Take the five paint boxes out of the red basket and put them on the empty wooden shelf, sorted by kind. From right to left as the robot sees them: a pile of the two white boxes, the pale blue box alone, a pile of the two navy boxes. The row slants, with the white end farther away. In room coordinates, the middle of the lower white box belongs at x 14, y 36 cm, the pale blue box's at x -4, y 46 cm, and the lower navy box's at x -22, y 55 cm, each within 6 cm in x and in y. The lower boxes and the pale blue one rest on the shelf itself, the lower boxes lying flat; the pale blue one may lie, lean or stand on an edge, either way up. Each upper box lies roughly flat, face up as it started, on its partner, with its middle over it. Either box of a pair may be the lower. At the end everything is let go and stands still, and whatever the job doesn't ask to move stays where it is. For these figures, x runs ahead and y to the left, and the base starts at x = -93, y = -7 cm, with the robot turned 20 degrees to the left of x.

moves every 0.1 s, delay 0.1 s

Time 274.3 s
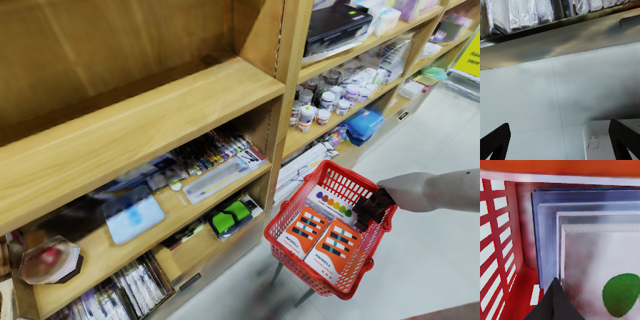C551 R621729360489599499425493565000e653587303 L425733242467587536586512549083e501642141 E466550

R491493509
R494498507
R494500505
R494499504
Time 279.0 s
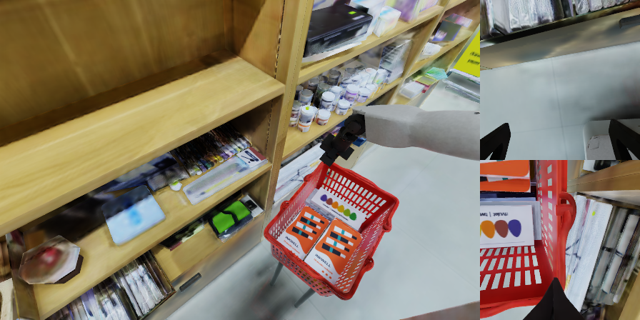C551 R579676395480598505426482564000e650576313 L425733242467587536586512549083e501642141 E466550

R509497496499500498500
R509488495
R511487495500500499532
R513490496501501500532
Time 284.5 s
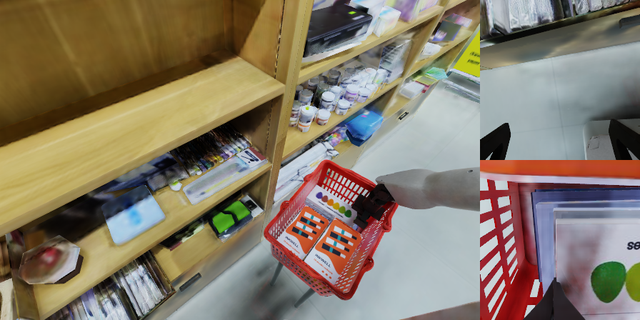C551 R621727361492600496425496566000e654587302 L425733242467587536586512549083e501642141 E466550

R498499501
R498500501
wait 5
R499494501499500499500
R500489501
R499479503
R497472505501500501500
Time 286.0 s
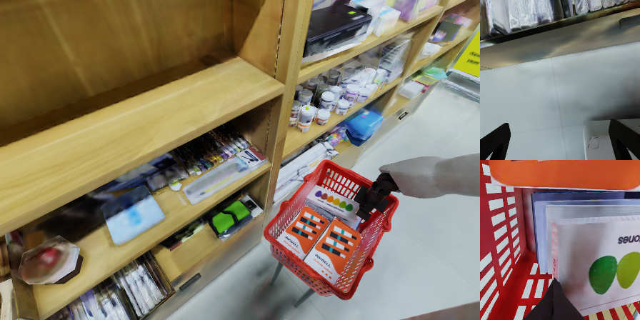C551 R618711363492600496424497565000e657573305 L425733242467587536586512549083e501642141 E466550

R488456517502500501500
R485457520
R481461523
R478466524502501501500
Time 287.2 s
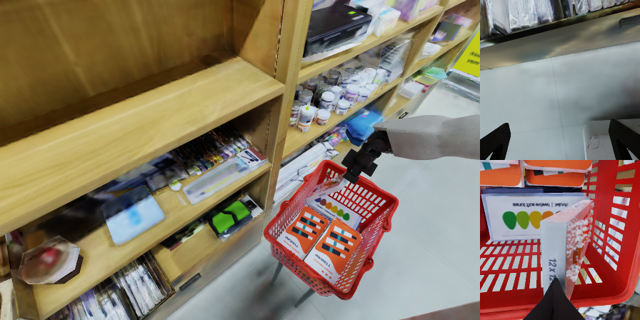C551 R599682381486599502425488565000e657564309 L425733242467587536586512549083e501642141 E466550

R509508492498500498500
R509508492498501497500
R510508493498501497500
R500502501
R489496510499500499500
R479495517
R474495522501500502500
R475501519
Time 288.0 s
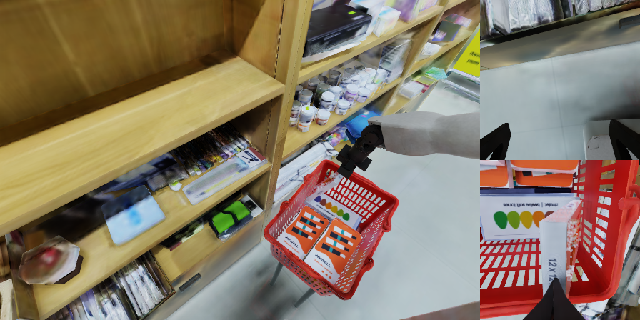C551 R590678389483599504425485565000e654569310 L425733242467587536586512549083e501642141 E466550

R482504515499501499500
R489506511499501499500
R493507507500500499500
R503508501
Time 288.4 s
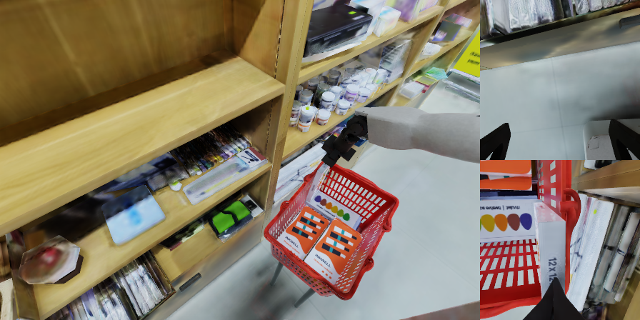C551 R581677396480598506426481565000e650578312 L425733242467587536586512549083e501642141 E466550

R508508496498500497500
R511507495497500497500
R512507494497500496500
R512507494498500496500
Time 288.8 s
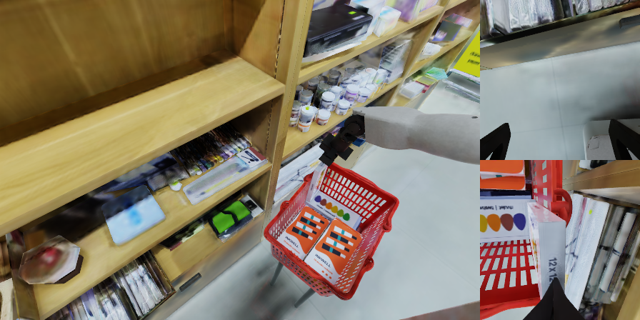C551 R580677396480598506426480565000e649579312 L425733242467587536586512549083e501642141 E466550

R512507494498500496500
R509506495498500497500
R507504497
R505503498
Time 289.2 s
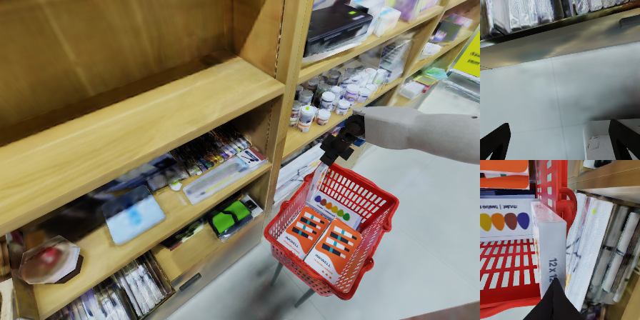C551 R581678396481598505426482565000e649579312 L425733242467587536586512549083e501642141 E466550

R504502498
R502502499
R502501499
R501501499
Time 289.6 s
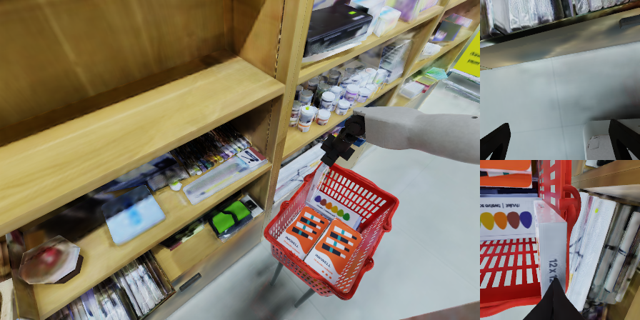C551 R582678396482598505426483565000e649579312 L425733242467587536586512549083e501642141 E466550

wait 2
R499500500
R497499502
R497491501501500501500
R496483501
R497481501503500503532
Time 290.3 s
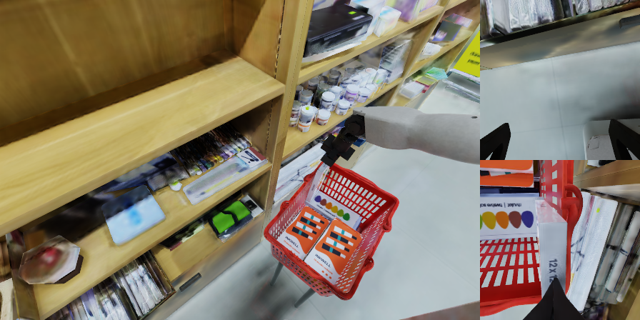C551 R582677395483598504425484564000e650578312 L425733242467587536586512549083e501642141 E466550

R499480504504501505532
R499487504504501505540
R499493504504500504536
R497496504503500503524
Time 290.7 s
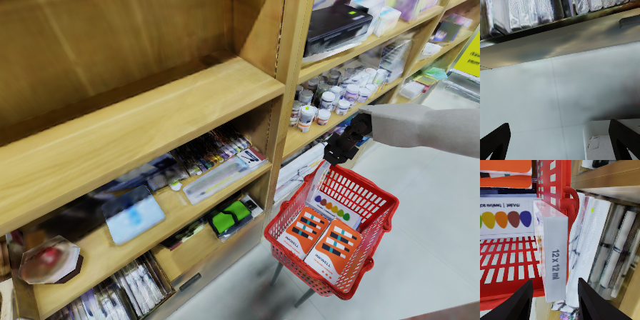C551 R583674395478597509426478564055e652573312 L425733242467587536586512549083e501642141 E466550

R496496502501500502509
R495495503
R495495504
R496494504
R496496502
R497497502
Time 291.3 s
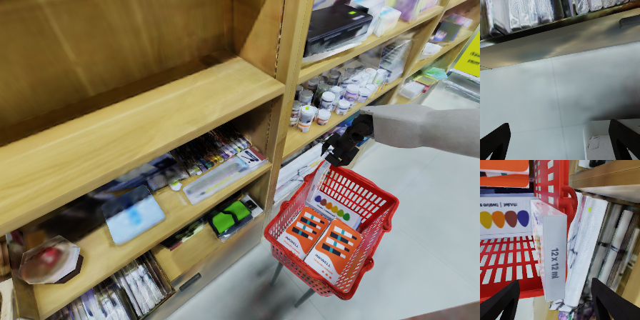C551 R583674395477597509427477564063e653572311 L425733242467587536586512549083e501642141 E466550

R498498501
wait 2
R498507499
R497515496
R497523496
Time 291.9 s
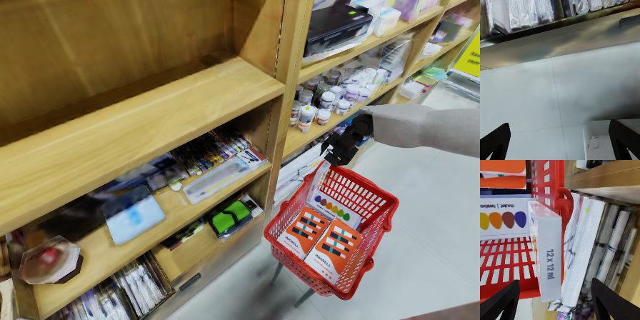C551 R581674395476597510427475564063e652574311 L425733242467587536586512549083e501642141 E466550

R498526497
R504523494500500500495
R507517491500500500495
R514512488500500499490
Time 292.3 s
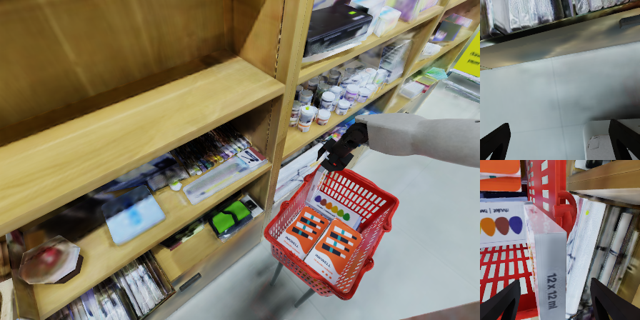C551 R581683394475596510428474564058e652577311 L425733242467587536586512549083e501642141 E466550

R518509488500500499490
R521507485500500498490
R522506484500500498490
R516504487499500499490
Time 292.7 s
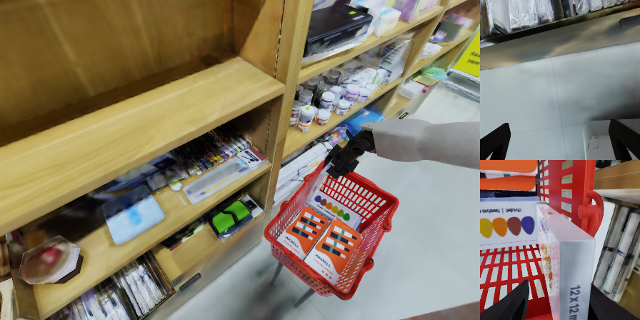C551 R587685389475596511427474563042e654574309 L425733242467587536586512549083e501642141 E466550

R511502493499500499490
R505501498500500499490
R501500499500500500490
R500500499500499500490
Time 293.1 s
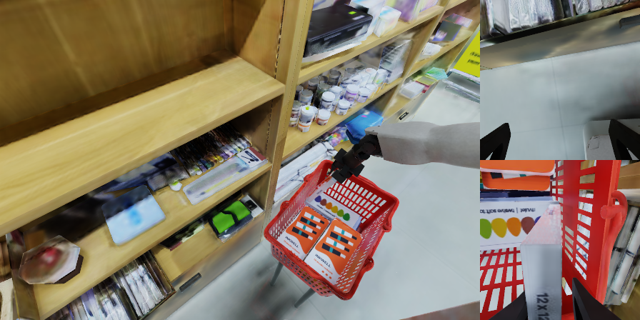C551 R590686387476597510427475564026e655571309 L425733242467587536586512549083e501642141 E466550

R501500499500499500490
R501500499500500499490
R501500500500500500491
R501500500500500500492
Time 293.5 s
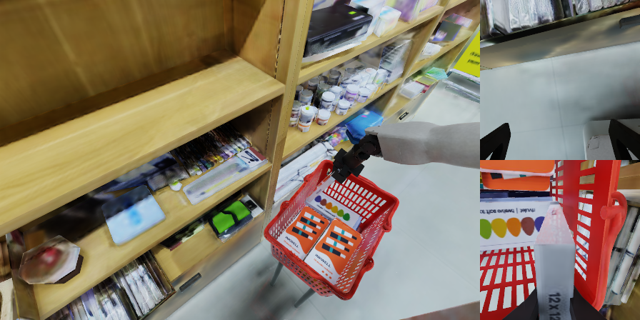C551 R590686387476597510427475564016e655571309 L425733242467587536586512549083e501642141 E466550

R501500500500500500495
R501500500500500500495
R503492501500500500505
R505484501
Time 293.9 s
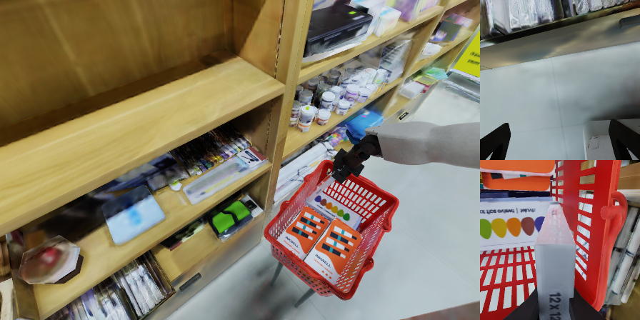C551 R590686386476597510427475564016e656569309 L425733242467587536586512549083e501642141 E466550

R510472499502500501500
R508472501503500502500
R511468501503500502500
R509474501503500502500
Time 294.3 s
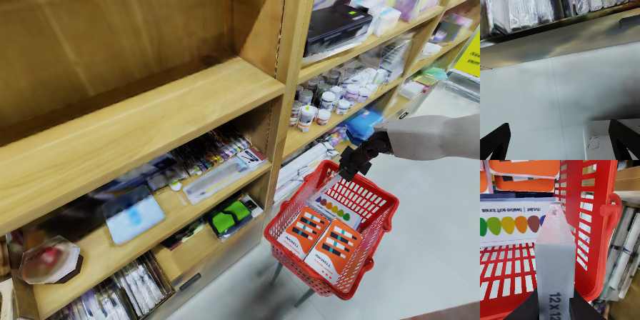C551 R593677385474596512428472564016e658557309 L425733242467587536586512549083e501642141 E466550

R510471498504499503500
R509471495504500505500
R511465493504500505500
R512466496505500504500
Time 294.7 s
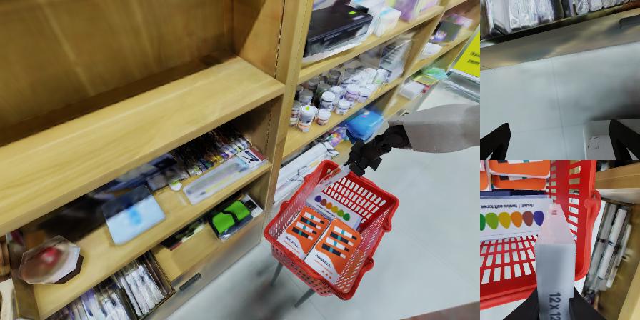C551 R597667382468593517430464562016e659541308 L425733242467587536586512549083e501642141 E466550

R511462496507499506500
R509464495507500507500
R511458494507500508500
R509463497507500507500
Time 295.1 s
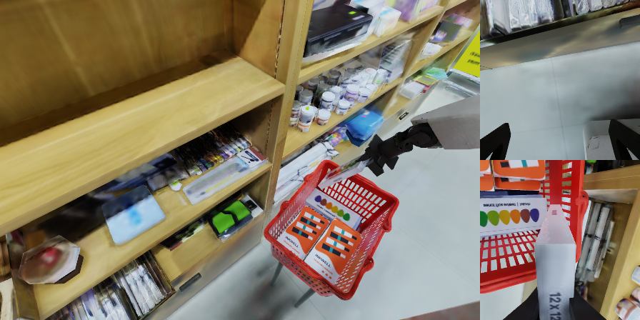C551 R602655378459588524434453558016e658524305 L425733242467587536586512549083e501642141 E466550

R481451496495500507500
R451440493484501509500
R433430491482499513500
R438431491483498513500e490476500
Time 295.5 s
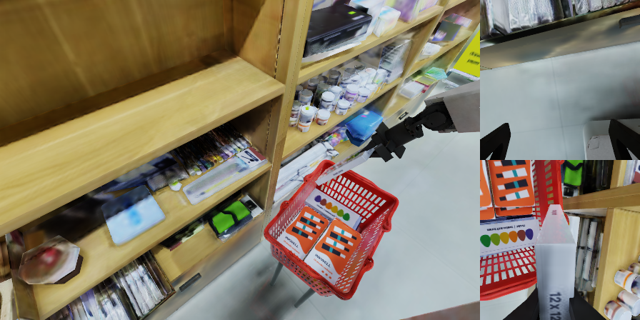C551 R587634374449585509440457567016e656512302 L425733242467587536586512549083e501642141 E466550

R446437485482497513500e490480501
R447439483483496514500
R447440479486493516500
R445438477488491519500
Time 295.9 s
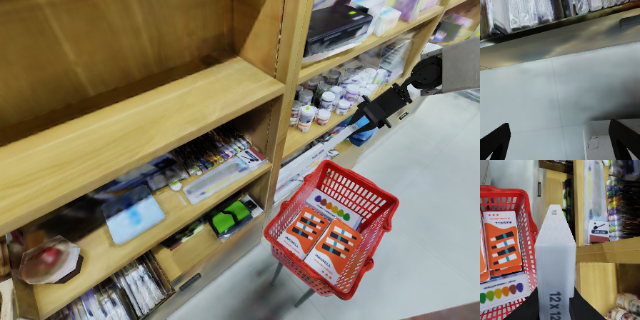C551 R565609367434573485443464574017e653507302 L425733242467587536586512549083e501642141 E466550

R447437476491489520500
R446434477494487522500e513529500
R446433478497483523500e516548506
R442428477499480525500e513564516
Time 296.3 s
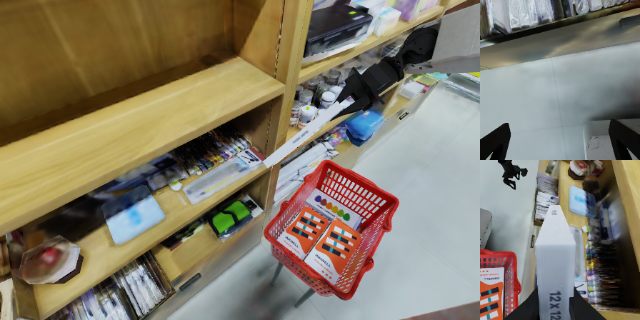C551 R547587357423554466440458568017e655512304 L425733242467587536586512549083e501642141 E466550

R441420480505478525500e505575524
R442412484509476525500e494609535
R449420493521486523500e495576525
R451422502532495524500e497551515 L500497500e500501498
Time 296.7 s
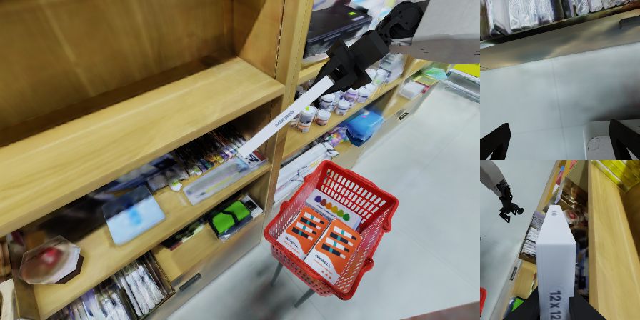C551 R531569353422542454438442553017e657529308 L425735241467587536586512549083e501642141 E466550

R454440513539508523500e503514498 L500497500e501505497
R465468517533520520500 L499502501
R478514528528528509500e510484483 L500506498
R475525539528535509500e505503493 L501503499
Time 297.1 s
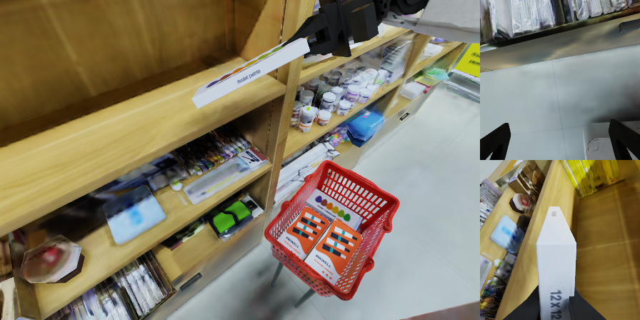C551 R518557360409539485459414531017e658536309 L425733243467587537586512549083e501642142 E466550

R470519544525534511500
R474510535520526509500
R477515528513519507500e490549517
R480518524508515506500
